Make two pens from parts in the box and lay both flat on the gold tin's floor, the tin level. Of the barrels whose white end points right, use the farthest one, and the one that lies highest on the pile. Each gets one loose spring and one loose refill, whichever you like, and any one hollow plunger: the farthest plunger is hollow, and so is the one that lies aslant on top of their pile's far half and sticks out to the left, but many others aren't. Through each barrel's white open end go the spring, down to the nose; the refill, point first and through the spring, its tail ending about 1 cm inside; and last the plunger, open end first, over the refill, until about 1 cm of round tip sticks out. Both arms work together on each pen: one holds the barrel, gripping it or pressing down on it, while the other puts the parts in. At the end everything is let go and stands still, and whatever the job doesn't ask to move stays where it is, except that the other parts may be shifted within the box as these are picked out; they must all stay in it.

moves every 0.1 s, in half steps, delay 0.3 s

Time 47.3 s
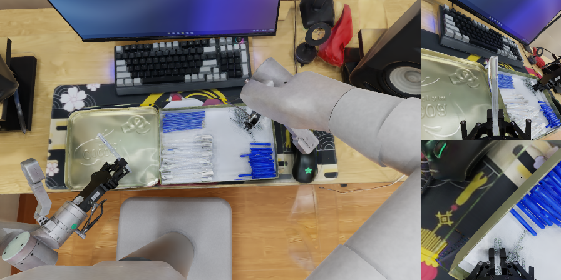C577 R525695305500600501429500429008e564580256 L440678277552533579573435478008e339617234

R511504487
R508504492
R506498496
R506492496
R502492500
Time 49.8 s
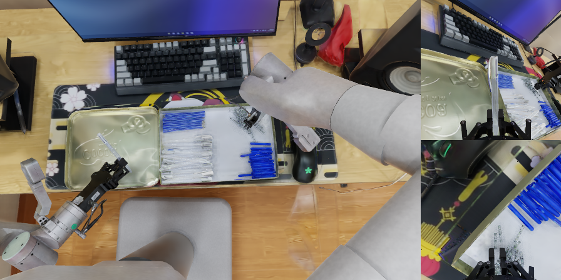C577 R525692305501600500429500429008e563579257 L440678277552533579573435478008e339617234

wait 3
R500510500
R502522500500496500500
R502520498
R502520496
R500520498
R502516496
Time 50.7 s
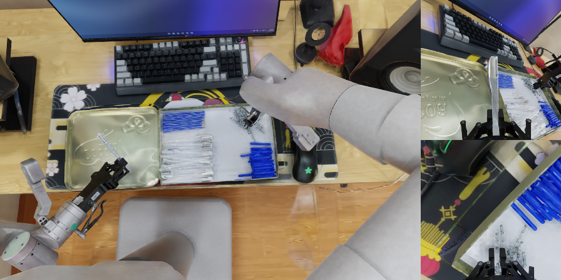C577 R525694306500600500430500429008e563579257 L440678277552533579573435478008e339617234

R502508496
R502504498500500500495
R502504498500500500495
R502504498
R502504498
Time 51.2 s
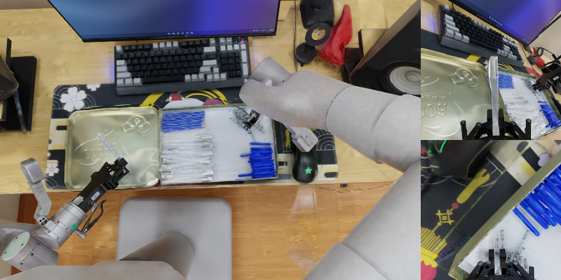C577 R525696306500600500430500428005e562580258 L440678277552533579573435478008e339617234

R502504498
R502504498
R502490498500500500504
R502478498
R500468500
R498466502
R498466502
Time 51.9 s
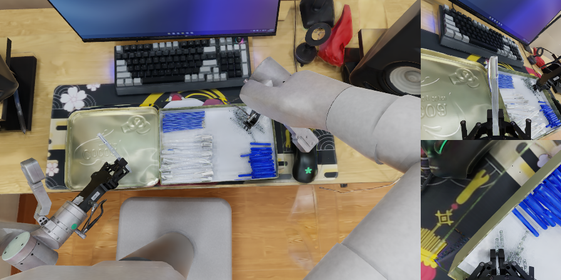C577 R525695305500600500430500428004e563580257 L440678277552533579573435478008e339617234

R498466504
R496468504
R496480504
R496492502
R498496500
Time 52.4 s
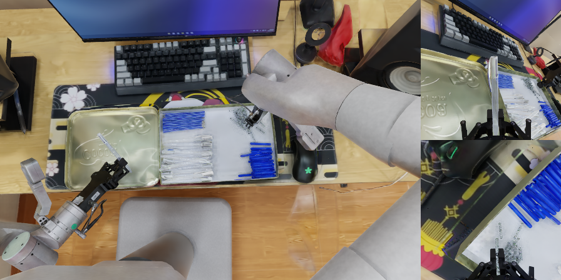C577 R526689305500600500430500428004e564577256 L440678277552533579573435478008e339617234

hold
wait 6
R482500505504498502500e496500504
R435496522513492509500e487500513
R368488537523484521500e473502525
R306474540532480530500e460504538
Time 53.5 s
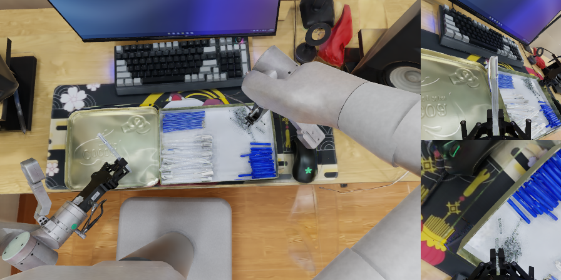C577 R525687306500600500430500428004e564576256 L440678277552533579573435478008e339617234

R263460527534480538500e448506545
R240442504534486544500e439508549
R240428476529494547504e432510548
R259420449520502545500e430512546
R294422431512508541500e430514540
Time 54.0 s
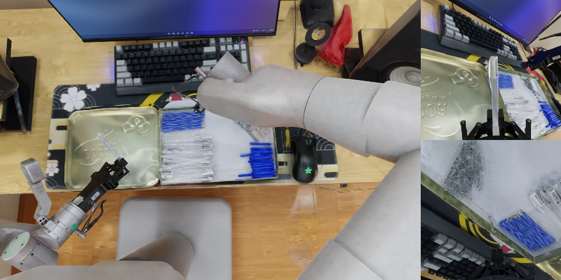C577 R477677316470591528438503422000e555576263 L440678277552533579573435478008e339617234

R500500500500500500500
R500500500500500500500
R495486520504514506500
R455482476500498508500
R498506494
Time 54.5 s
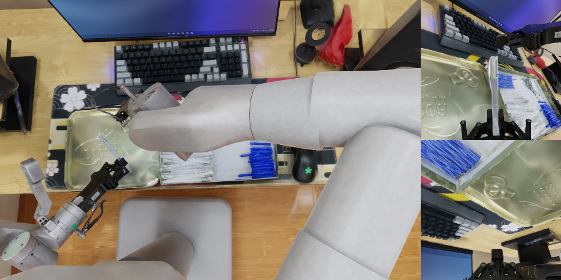C577 R446666310453580537436497423000e545577270 L440678277552533579573435478008e339617234

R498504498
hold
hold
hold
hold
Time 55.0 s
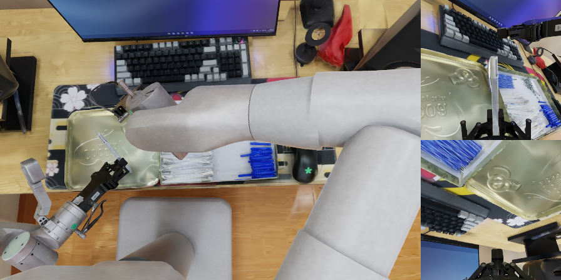C577 R443664310452579539434496425000e546577269 L440678277552533579573435478008e339617234

hold
R510506503500498498500e506500498
R537518510500494492500e516496491
R577536518497490484500e529492484
R619550524495490474500e541488476
R657560524488490469500e546486469
R689564512482494463500e552486463
R716560500478500459500e554486459
R721550482472504461500e552488457
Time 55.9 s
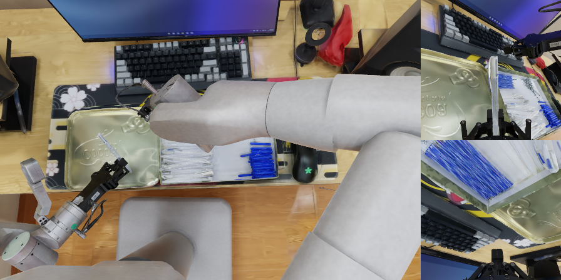C577 R463675311462588529443502418000e551576266 L440678277552533579573435478008e339617234

R713538471470510464500e546490457
R686524462472514469500e538492464
R640514462479514477500e530494470
R587504477487510487500e519496479
R534500492496504496500e509498489
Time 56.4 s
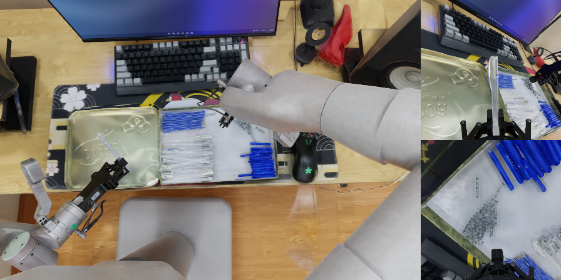C577 R511687306492599508443502418000e561574258 L440678277552533579573435478008e339617234

R508498502
hold
hold
hold
hold
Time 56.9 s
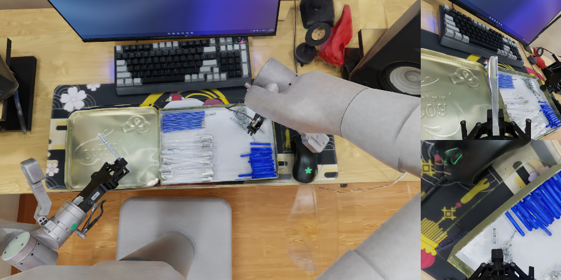C577 R526689301500600500439500421000e565574254 L440678277552533579573435478008e339617234

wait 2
R500512500500500500514
R500524500500500500509
R502532498500500500507
R502532496e502532502
R502526496e504530500
R500524494
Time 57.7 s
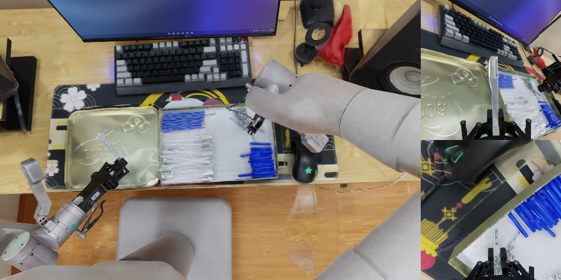C577 R526692302500600501439500421009e565575255 L440678277552533579573435478008e339617234

R500522496
R500514500
R498506500
R498504500498500500495
R498504500498500498495
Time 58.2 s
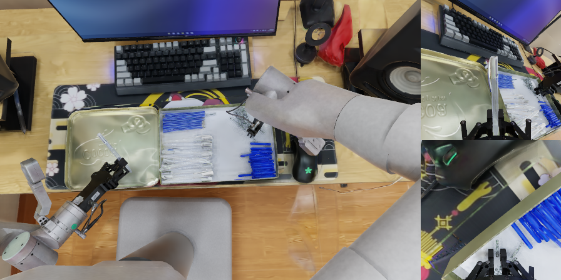C577 R526696302500600500438500421009e565579255 L440678277552533579573435478008e339617234

R500504500500500498495
R500502498e504508496
R500502496
R500502494
R500490494498500500504
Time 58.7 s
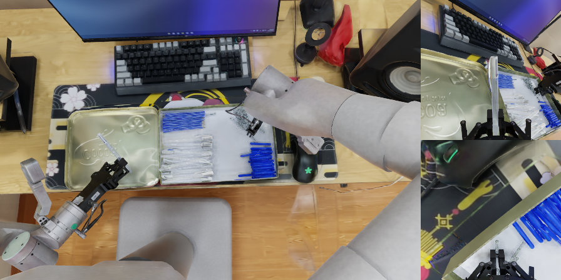C577 R526696302500600501439501421004e564579256 L440678277552533579573435478008e339617234

R500478496
R500480504
R500476508
R500470504
R500464506
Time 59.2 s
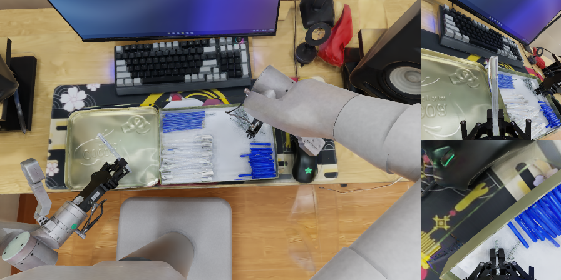C577 R526695301500600499439499421004e565579255 L440678277552533579573435478008e339617234

R500462508
R500466508
R501480510
R500490508
R500494506
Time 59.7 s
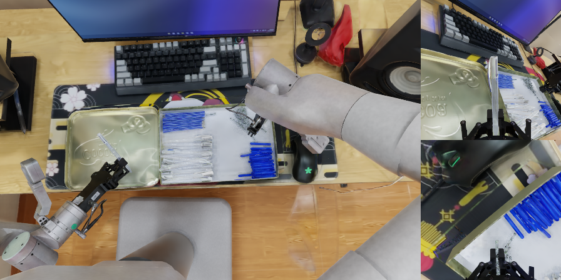C577 R526689301500600499438499421004e566576253 L440678277552533579573435478008e339617234

R500494506
R500494506
R500494506
R500496506
hold
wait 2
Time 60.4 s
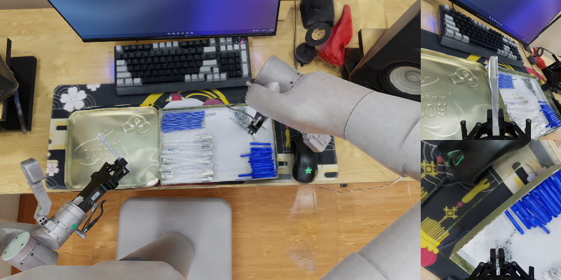C577 R526687301500600499438500421004e567575253 L440678277552533579573435478008e339617234

hold
R486498505502498504500e498500502
R447494519509494510500e491498511
R390486534519488519500e477496523
R334476539526482529500e464494536
R295464533528482537500e454492545
R269448522528488543500e443492549
R260434503526494545500e435492550
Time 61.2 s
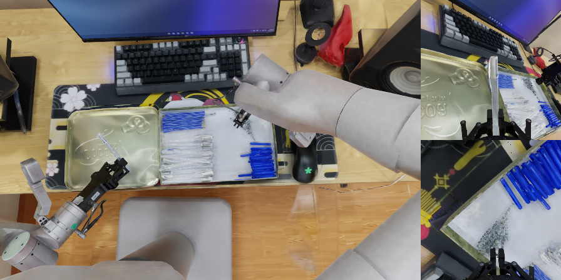C577 R512685307490599509442502419004e564575255 L440678277552533579573435478008e339617234

R269424482522500545500e430492548
R290424463516506541500e426494546
R319430450508512538500e426494540
R353442440502516532500e428496534
R390458436497518522500e433498528
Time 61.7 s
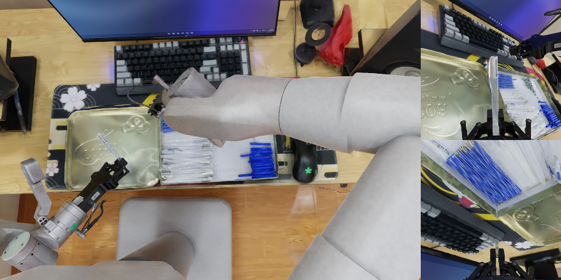C577 R452667311452581534441500419004e548573267 L440678277552533579573435478008e339617234

R421474438493518514500e443498521
R447486449492514508500e455500516
R470494466496506504500e472500509
R487500481e488502503
R496502492
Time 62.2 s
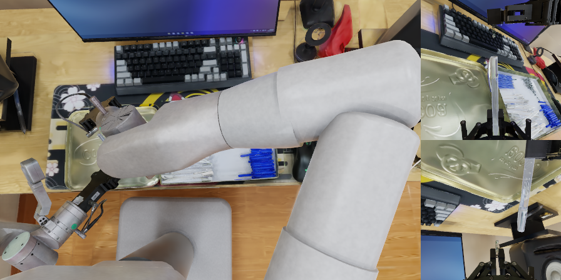C577 R427656299445572542429486431004e535572273 L440678277552533579573435478008e339617234

R498502494
R498502494
R500504494
R498504496
R500502496
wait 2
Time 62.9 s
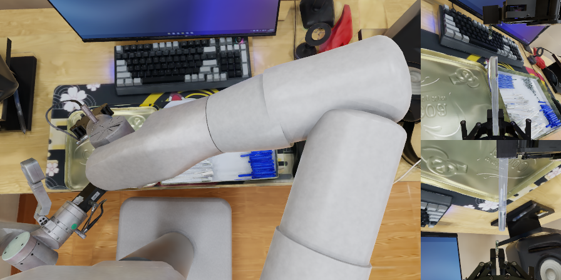C577 R425656297444571542429485431004e532572274 L440678277552533579573435478008e339617234

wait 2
R502500498
R504500494
R504500494
R504500494
R504500496
R504500496
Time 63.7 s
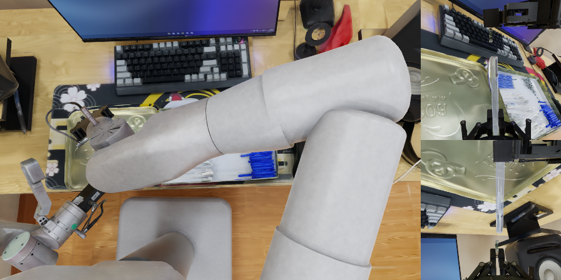C577 R425656295444572542429485431004e532572274 L440678277552533579573435478008e339617234

R504500496
R504500496
R504502498
R502504498
R502504498
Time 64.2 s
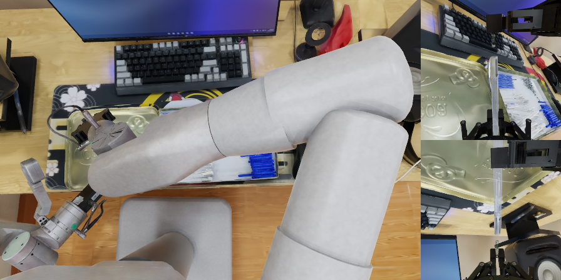C577 R426656294444572542429485431004e533572274 L440678277552533579573435478008e339617234

R502504496
R504504496
R504506496
R502504498
hold
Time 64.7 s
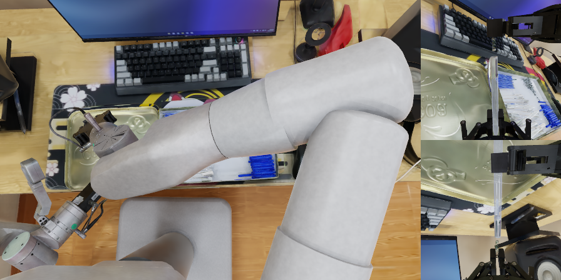C577 R427657293444572542429485431004e533572274 L440678277552533579573435478008e339617234

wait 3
R500500498
R500500496
R500502496
R502504496
R502504496
R504504496
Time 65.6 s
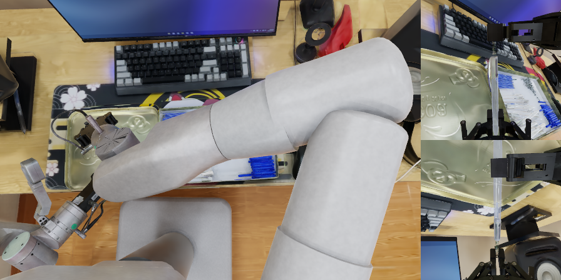C577 R427657293444572542429485431004e533573274 L440678277552533579573435478008e339617234

R504504498
R504506498
R502504498
hold
hold
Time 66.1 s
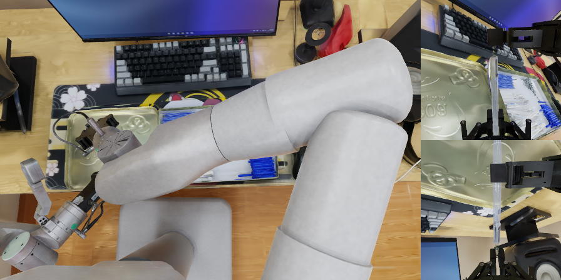C577 R427658292444572542429485431004e533573274 L440678277552533579573435478008e339617234

hold
R502502498
R504506494
R506508492
R506508494
R504506496
R502504498
hold
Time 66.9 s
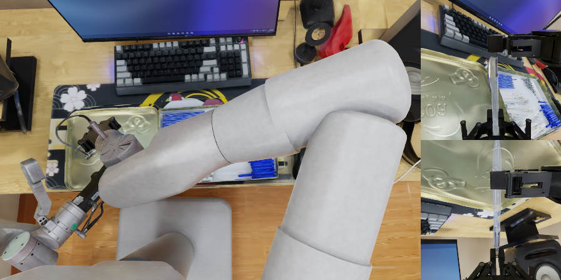C577 R428660291444572542429485431004e534574274 L440678277552533579573435478008e339617234

R500500500500500500514
R500500500500500500506
hold
hold
hold
